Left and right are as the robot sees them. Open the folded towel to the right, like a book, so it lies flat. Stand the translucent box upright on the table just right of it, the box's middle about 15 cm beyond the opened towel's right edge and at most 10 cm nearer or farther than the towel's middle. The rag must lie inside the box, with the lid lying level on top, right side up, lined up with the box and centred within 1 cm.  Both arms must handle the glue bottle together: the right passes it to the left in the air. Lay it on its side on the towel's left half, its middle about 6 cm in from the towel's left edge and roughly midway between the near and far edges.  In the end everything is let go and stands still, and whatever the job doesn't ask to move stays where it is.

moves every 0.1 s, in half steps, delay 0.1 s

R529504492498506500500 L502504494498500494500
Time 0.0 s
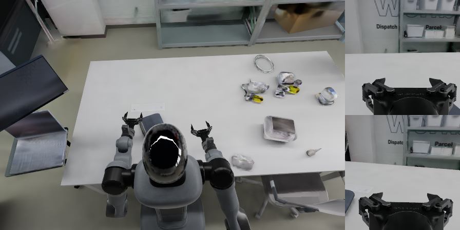C559 R537786409478526594597500522102e573766249 L425788433506524597600499494102e419782269

R557508486498512500500 L505510486495500488500
R573510481498516500500 L505512482493502486493e467488486
R573510479498516502500e516470473 L505512482493502486493e451484486
R575510478498514502494e520468476 L501510482493502488491
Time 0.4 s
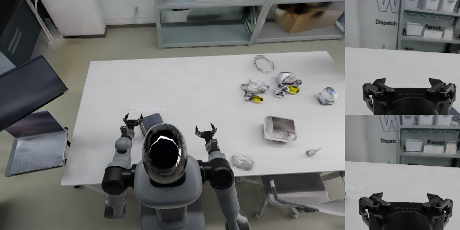C559 R548787407486527595599501514102e572763246 L426790430509526596599491493099e417781267

R573512481496512500494 L509512481493502486495
R575514480496514500493 L505510482493500486493e473488488
R573512479498516500500 L507512481493500484495e461484487
R573512479498516500500e509476481 L503512482493502488493
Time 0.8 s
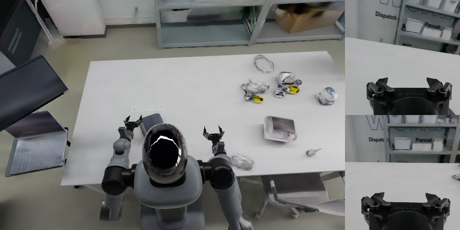C559 R562789403495529596600502505096e574758241 L427792427512530595598480494090e413779265

R575512478496516500500e515474485 L505512482493502486495
R573512481496514500495 L505510482493502486493
R573512481498514500495 L505510484495500486500e469484488
R575512478498514500494 L505510484495500486494e459480489
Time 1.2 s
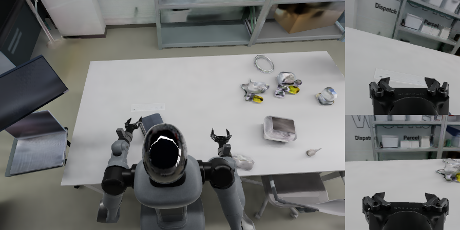C559 R576791399505530595600503494092e575754238 L428794423517533593595470494082e410777262

R574514476496514500500e507482489 L505514482493502488500
R575512478496516500500e511482491 L505512482493502486493
R575512480498516500500 L503510482493502486495
R573512481498514500500 L505512482493500486493e471482490
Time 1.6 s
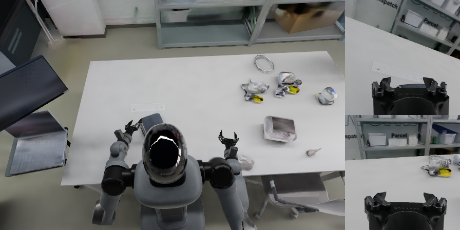C559 R591793395514532594599504484088e575751236 L429797420521535591592461494075e405775260

R575514478496514500500 L505512482493500484500e461478489
R575512478496514500494 L505514482493502486493
R575512478496516502494 L503512482493502486495
R574512476498516502493e510490497 L503514482493502486494e475482490
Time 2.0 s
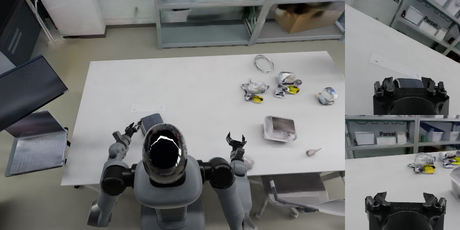C559 R605795392523534591596504474085e575751235 L430798416525537589587451496068e401772258

R575512478498516500500e514490499 L503514482493500486500e465478491
R573514479496514500500 L503516482493500488494
R573512479496514500500 L505514482493502486495
R575510480498514500500 L503514482493502486495e473480494
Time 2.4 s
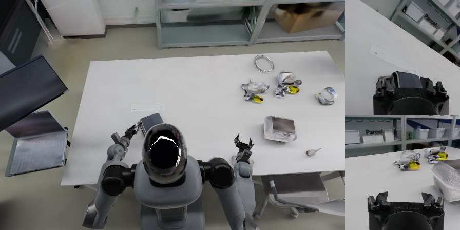C559 R620798387532536588593505464080e576750235 L431801413530538587581442497061e396768256

R575508480498514500500 L501514482493500486500e466476495
R575510480496516500500 L503516480491500489500
R575510480496516500500 L505516482491502487500
R573508483498514500500 L503514482493502486500e476480496
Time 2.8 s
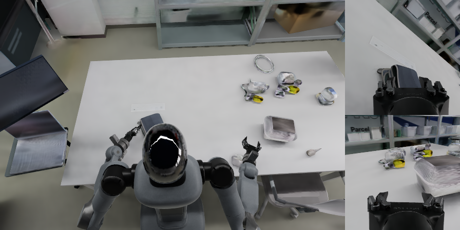C559 R634800383541538583589505454080e577751236 L432803409535539585575434500058e392765255

R575508480498514500500 L501514482493500486500e468474496
R575510480498516502500 L505516480493500486500
R575510482498516502500 L507516481493502486500
R575508482498514500500 L503516482493502486500e478480498
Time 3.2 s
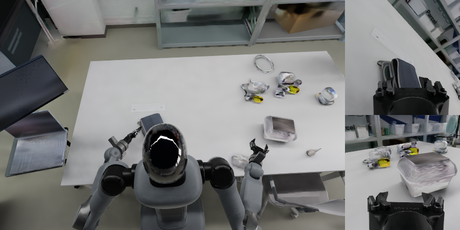C559 R648802379549540578584505445080e578753239 L433805406539539583568427503058e388762254

R577508480498514500500 L501514482493500486500e470476500
R577510478498516500500 L503516480493502486500
R575510480498516500500 L507514479493502486500
R573510483498514502500 L503516482493500486500
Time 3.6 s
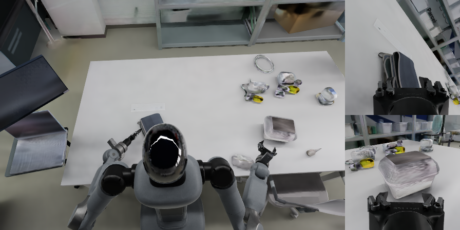C559 R663804376556541572577504437080e580755242 L434807402544539581560420505058e385758253

R575508480496514502500 L503512482493500486500e474478502
R575508480496516500500 L503514482493502486500e466474506
R575508480498516500500 L505516482493502486500
R573510481498514502500 L505518480491502487500
